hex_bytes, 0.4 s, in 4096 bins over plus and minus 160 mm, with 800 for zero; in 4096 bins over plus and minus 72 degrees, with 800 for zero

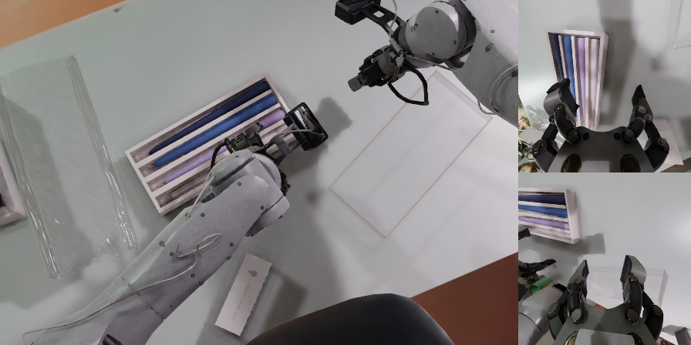R 178 1185 413, -39 92 -1, 76 33 56, 61. L 10 1222 280, 11 91 40, 59 26 -76, 100. Camera 1288, 0 98 21, 100 0 0

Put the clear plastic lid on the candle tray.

632A4575E837820799809928A9277688089E7962AE
